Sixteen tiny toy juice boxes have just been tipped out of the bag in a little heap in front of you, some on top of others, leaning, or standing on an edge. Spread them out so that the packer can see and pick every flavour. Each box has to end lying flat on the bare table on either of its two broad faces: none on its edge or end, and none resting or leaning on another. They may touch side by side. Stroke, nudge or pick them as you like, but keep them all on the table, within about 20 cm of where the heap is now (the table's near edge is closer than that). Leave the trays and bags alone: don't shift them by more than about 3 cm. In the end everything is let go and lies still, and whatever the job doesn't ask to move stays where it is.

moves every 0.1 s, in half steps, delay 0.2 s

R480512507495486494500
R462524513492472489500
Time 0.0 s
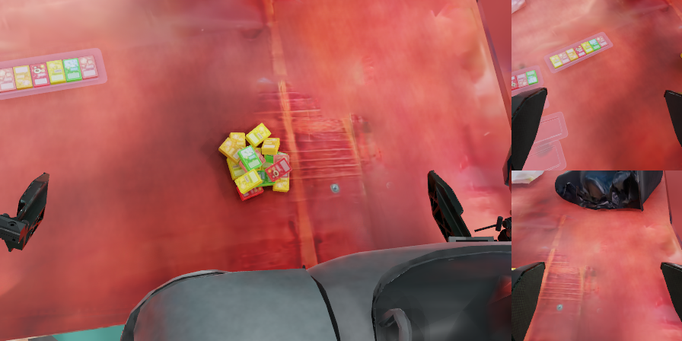C568 R580631299481535592598504519082e595596215 L476631293527559576596493471082e496614229

R449536515485460484500
R450540512484458482500
R450542510483460483500
R452542508483460483500
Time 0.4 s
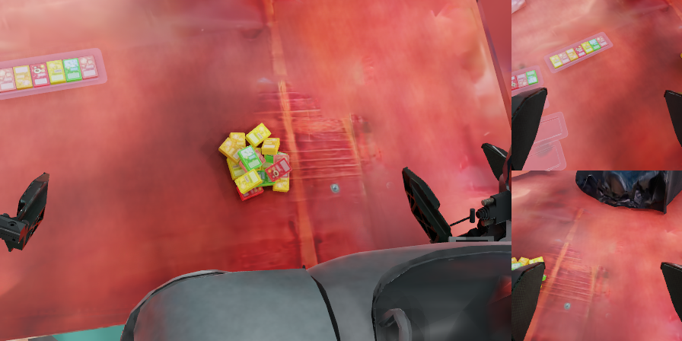C568 R572635303466541585592498539082e599601221 L476631293527559576596493471082e496614229

R452540508483460483500
R454540509483460480500
R458542507483460480500
R461544504480460480500
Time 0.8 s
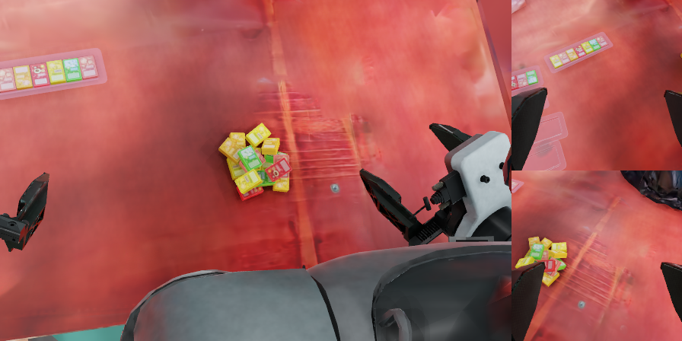C568 R563640306451550571579493560082e604608232 L476631293527559576596493471082e496614229

R462542503480460480500
R466540505481460481500
R471538504483460480500
R472536506483462480500
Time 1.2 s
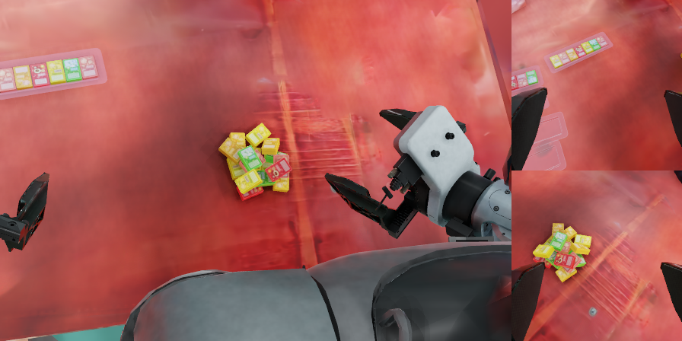C568 R555646308440561552560492579082e607613247 L476631293527559576596493471082e496614229

R474532505483462480500
R478530504484464482500
R490524503489476486500
R492520503490478487500
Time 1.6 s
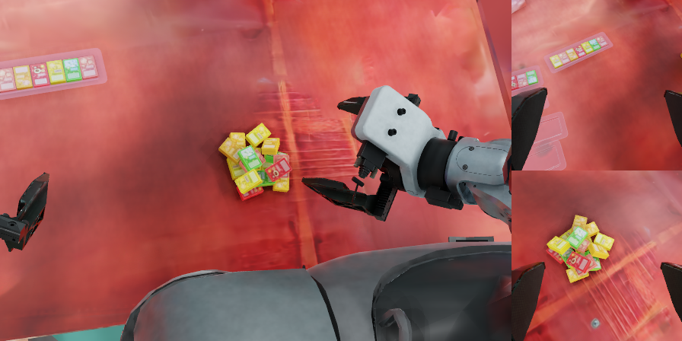C568 R548651309437572529536494593082e607614262 L476631293527559576596493471082e496614229

R494514505492480489500
R493510510492478489500
R496508508494486492500
R497508510494484492500
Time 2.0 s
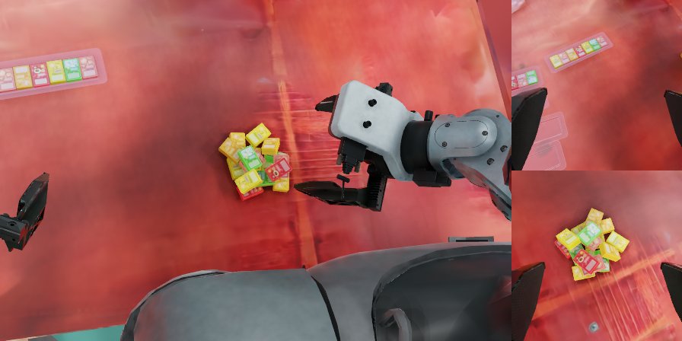C568 R546653308438576518524497597082e606613269 L476631293527559576596493471082e496614229

R494506512493480490500
R491506514493474490500
R496504511494484492500
R499500508498494497500
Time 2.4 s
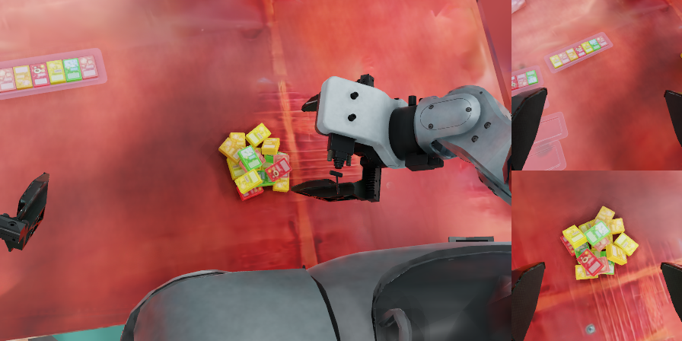C568 R545655309441581507512500599082e605611275 L476631293527559576596493471082e496614229

R500494510
R501492514
R501492514
R499492516
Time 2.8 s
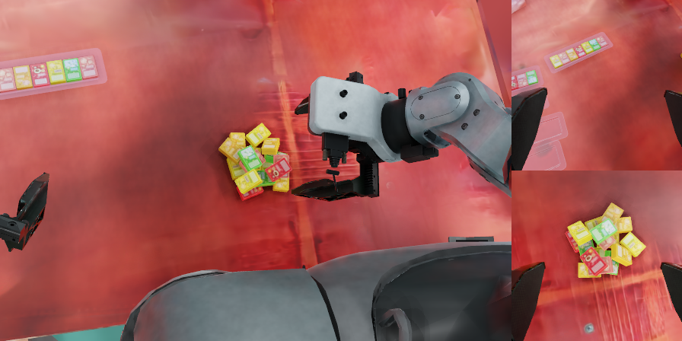C568 R545656308442582503508502600082e604611277 L476631293527559576596493471082e496614229

R500494513
R500494510
R500496507
R501498504
hold
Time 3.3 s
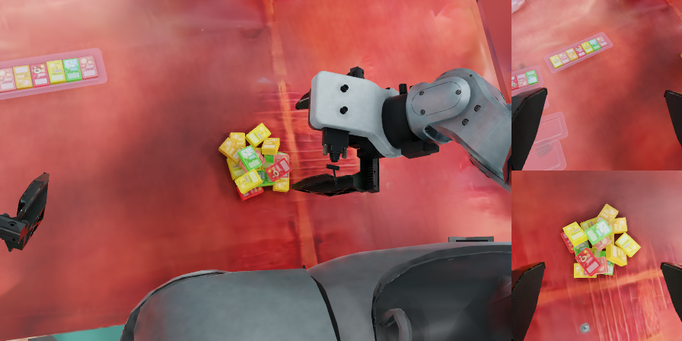C568 R545655309442582504509501600082e604610278 L476631293527559576596493471082e496614229

hold
hold
R508512497501492492460
R514524492501484484460
R520536487501476477460
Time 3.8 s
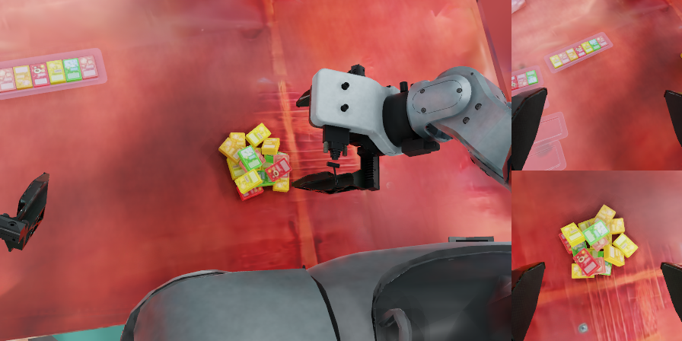C568 R545655310443582504507501600060e603610279 L476631293527559576596493471082e496614229

R526542485501476474465
R528544487501476474477
R529544486501476474491
R529542489503476473500
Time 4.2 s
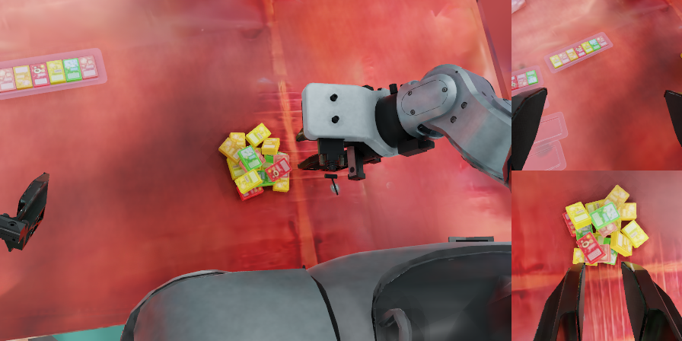C568 R548661308453588498495500600016e603609281 L476631293527559576596493471082e496614229

R528542487503476473500
R520540490501484482500
R511536492500490490500
R479524495
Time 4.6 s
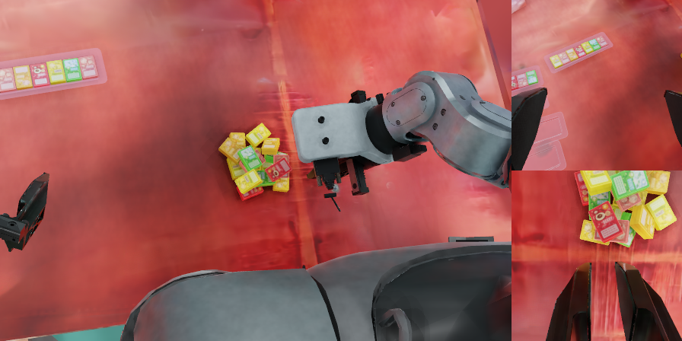C568 R552667306465594493483501598015e601608284 L476631293527559576596493471082e496614229

R452512496
R435506496
R438506496
R442508498
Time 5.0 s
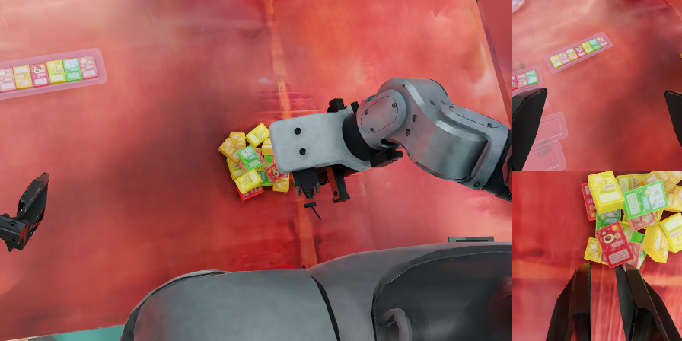C568 R543669305466594491480502598015e593610285 L476631293527559576596493471082e496614229

R439506498
R437506499
R439506498
R448506511
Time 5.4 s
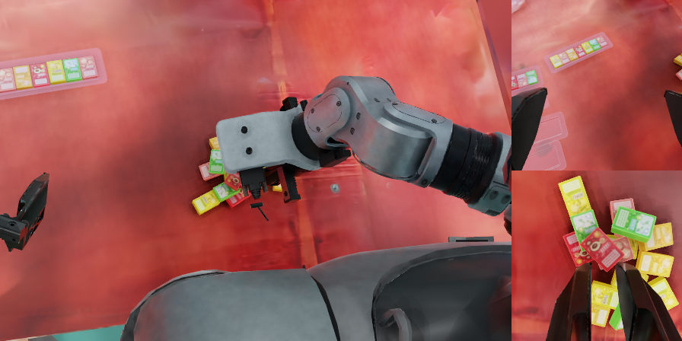C568 R532669304466594492481502598015e583610287 L476631293527559576596493471082e496614229

R461508524
R496506538
R524506542
R555504531
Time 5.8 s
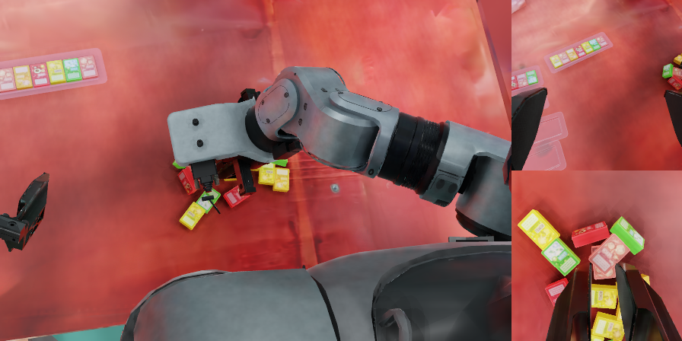C568 R525670309467594493481501598015e576609288 L476631293527559576596493471082e496614229

R566500516
R571498505
R570498500
R570498500
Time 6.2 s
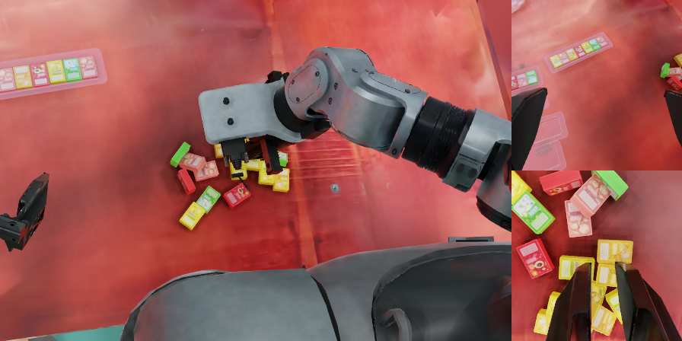C568 R535670312467594493482501598015e582608289 L476631293527559576596493471082e496614229

R574498502
R567494517
R564494530
R539470523
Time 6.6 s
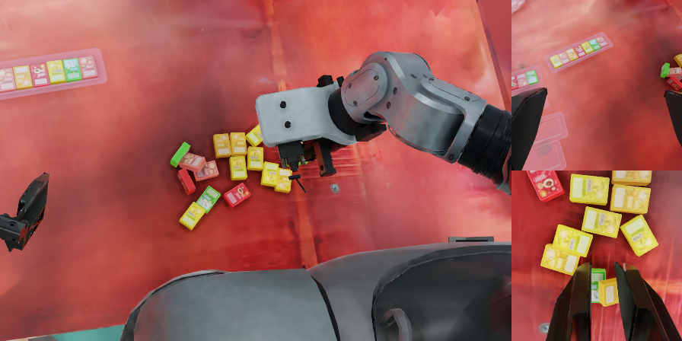C568 R550670314468594493481501598015e594607288 L476631293527559576596493471082e496614229

R518448511
R474438495499500508540
R448444484498502514540
R443440480497502517540
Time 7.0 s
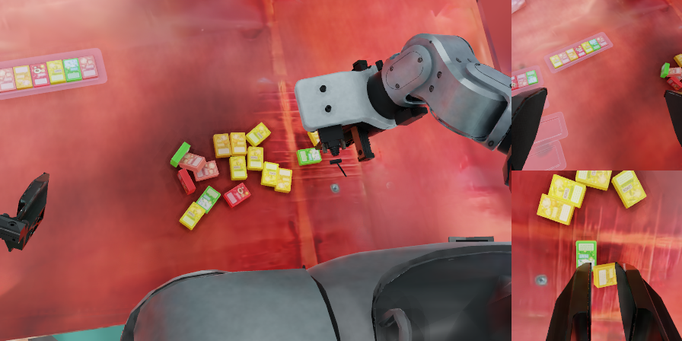C568 R553664315467594492480501598028e598605288 L476631293527559576596493471082e496614229

R446428480497502517535
R453414483497500517523
R458404487497502517509
R473432490498500511500
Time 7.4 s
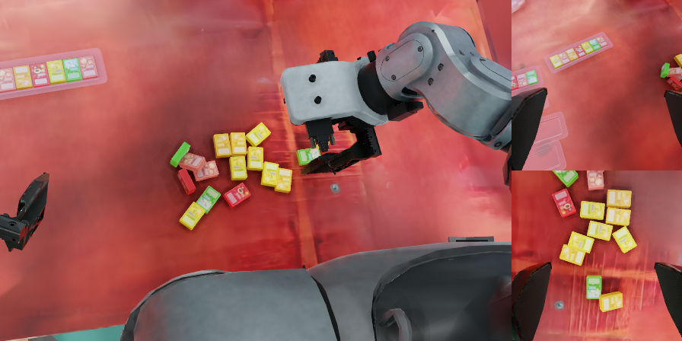C568 R543653312458590491481501598081e598605289 L476631293527559576596493471082e496614229

R490466497
R501492502
R501496504
R502498506
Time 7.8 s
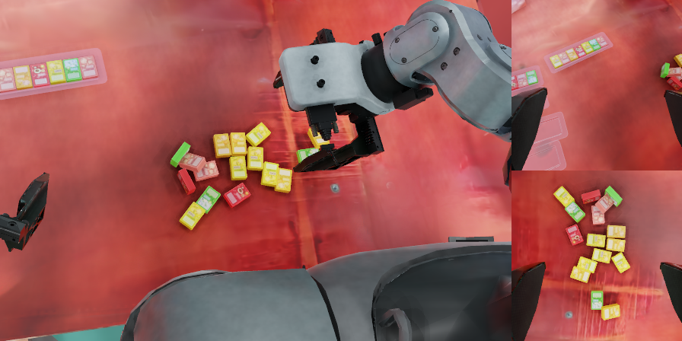C568 R540645310453588489480501598081e597603291 L476631293527559576596493471082e496614229

R502498506
R501498504
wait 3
R517518503500500497460
R531538505501500494460
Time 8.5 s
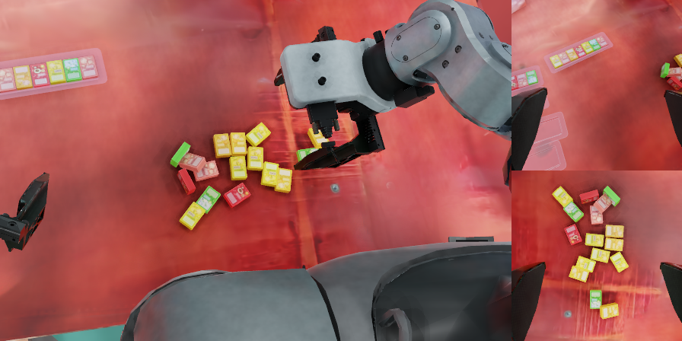C568 R540644310453588490481501598081e598603291 L476631293527559576596493471082e496614229

R541552505502500493460
R542556503504500492460
R542558503503500490464
R542558503503498490480
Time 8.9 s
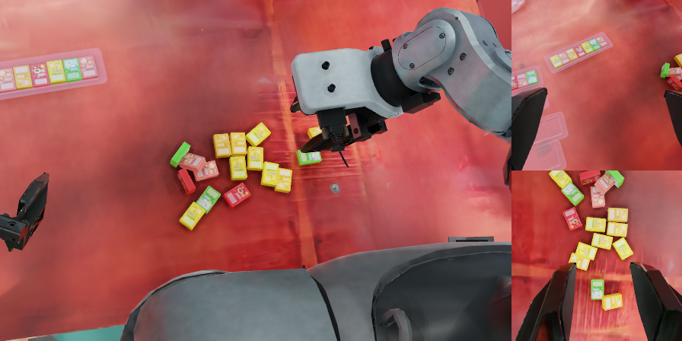C568 R546651311456589490481501598021e600604289 L476631293527559576596493471082e496614229

R544558505501498492500
R547558503501498492500
R546558501501498492500
R546558501503498490500
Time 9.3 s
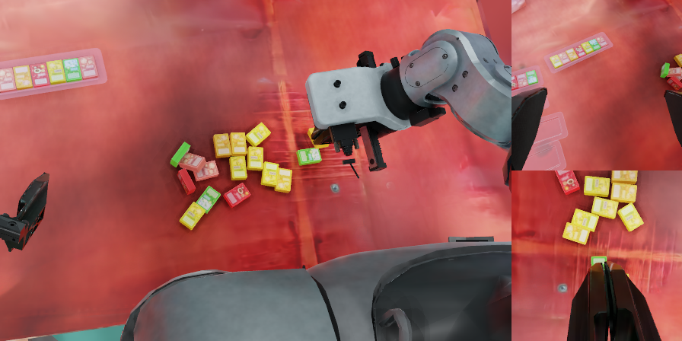C568 R553660313460591491481501598000e603605286 L476631293527559576596493471082e496614229

R532550499502498493500
R518542497
R502528503
R494516509
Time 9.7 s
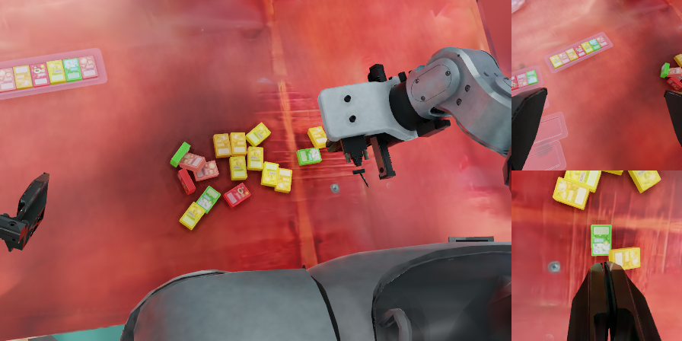C568 R559669314463593493481500598000e603606285 L476631293527559576596493471082e496614229

R491506519
R492502523
R493488518
R497474510
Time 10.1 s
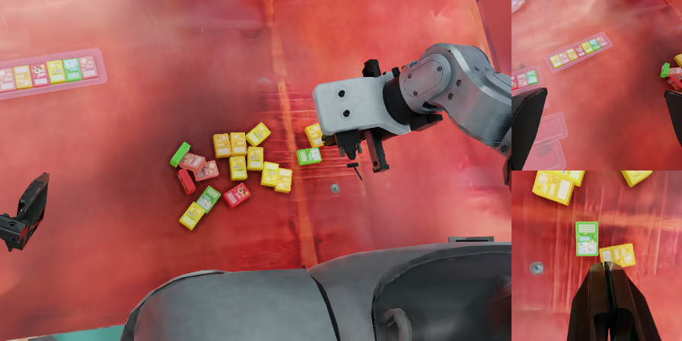C568 R557669318463593494481499598000e601606287 L476631293527559576596493471082e496614229

R468476491497496500529
R441484477498492497529
R428496466500488493522
R428500464501484492500
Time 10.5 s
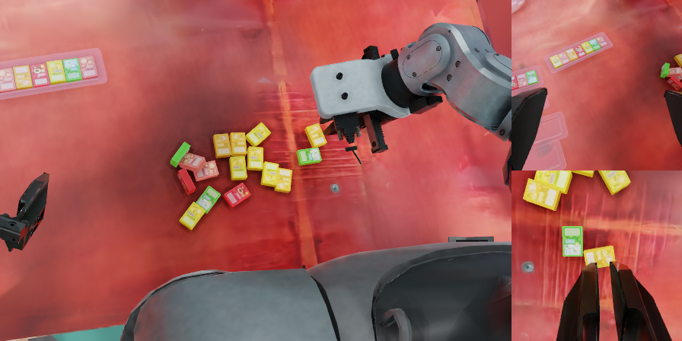C568 R552665318463593492479500598026e597605289 L476631293527559576596493471082e496614229

R430502462503484490500
R439502468501486492500
R442502468503486490500
R438502466503484490500
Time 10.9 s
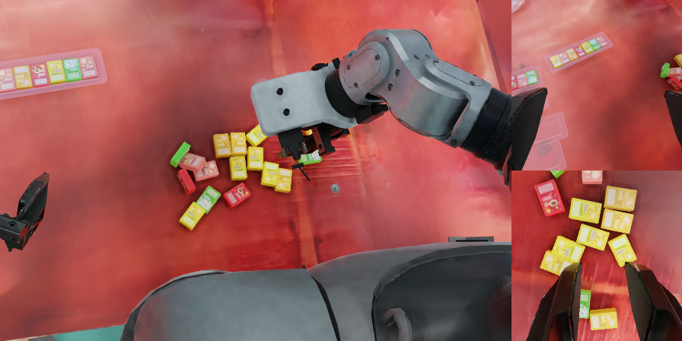C568 R539664312467594490471500596029e588607290 L476631293527559576596493471082e496614229

R455504473503486490500
R463504477501486492500
R467502479501488492500
R465500479502488493500
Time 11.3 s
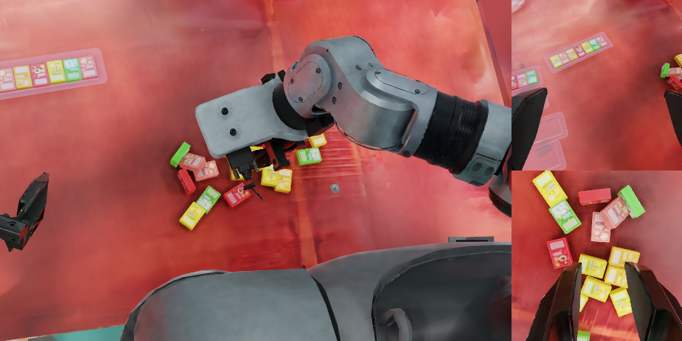C568 R530664309471595489464500593029e580606291 L476631293527559576596493471082e496614229

R475502483502490493500
R480504487501490494500
R483502487502490496500
R483502487502490496500
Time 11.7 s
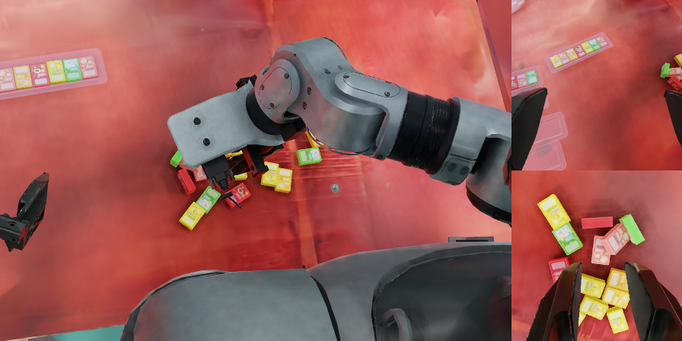C568 R524663306474596488458500591029e574605291 L476631293527559576596493471082e496614229

R483500487502492496500
R483500487502492496500
R484502489502492496500
R487502490502492496500
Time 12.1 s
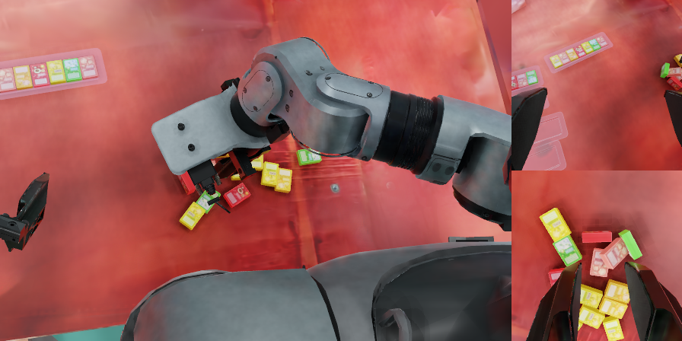C568 R522663305476596488456500590029e571604291 L476631293527559576596493471082e496614229

R491502492500494497500
R498502494
R499502496
R498502494
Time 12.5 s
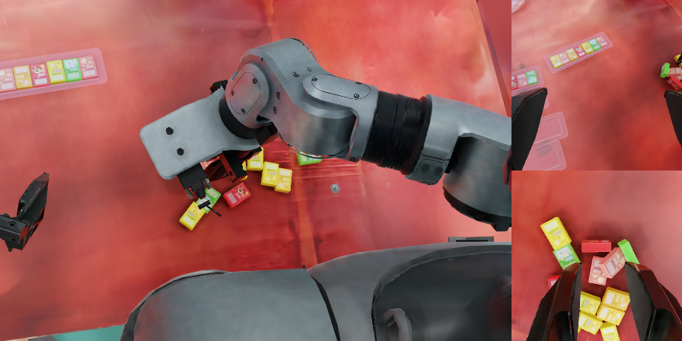C568 R521663305477597487454501589029e569604291 L476631293527559576596493471082e496614229

R498502494
R498502494
R499502496
hold
hold
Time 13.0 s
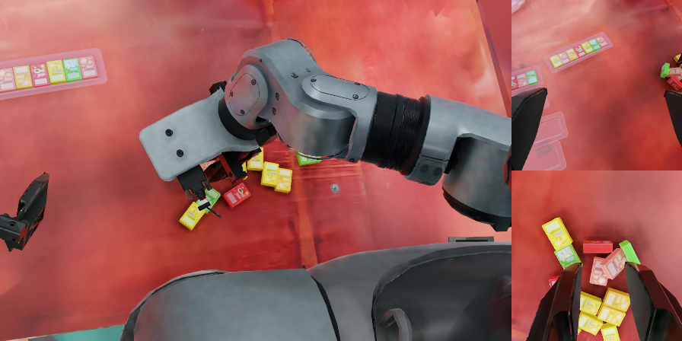C568 R520663304478597487453501588029e569604291 L476631293527559576596493472082e496614229

hold
hold
R501502502499512506500
R501504504497526512500
R500504507494538519500
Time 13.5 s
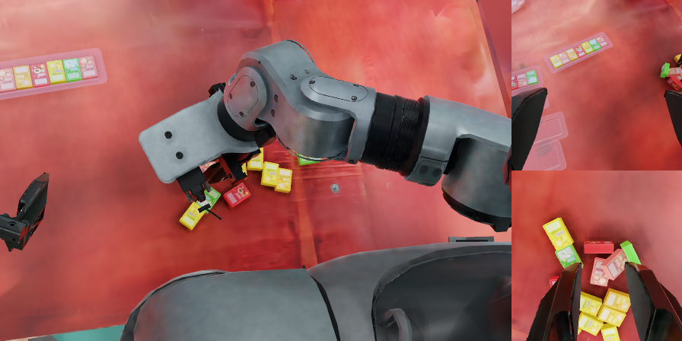C568 R521663304478597487454501589029e570605290 L476631293527559576596493472082e496614229

R501502514495542521500
R501502514495542521500
R500500513495542521500
R501500514495542521500
